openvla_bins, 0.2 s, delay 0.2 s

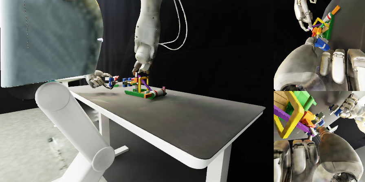R -2 -113 935, -46 69 55, -66 15 -74, 30, tips -38 -76 202, -33 -111 201, -18 -75 101, 2 -78 93, 20 -85 82. L -172 -58 936, 94 15 -32, -2 93 36, 58, tips -53 68 199, -54 138 199, -21 77 100, 0 79 94, 18 86 83. Camera 200, 0 -98 -19

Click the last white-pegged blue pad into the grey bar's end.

128 128 128 128 128 128 86 128 128 128 128 128 128 128 128 128 128 128 128 128 128 128 130 128 126 122 123 127 39 128 128 128 128 128 128 128 128 128 128 128 128 128 128 128
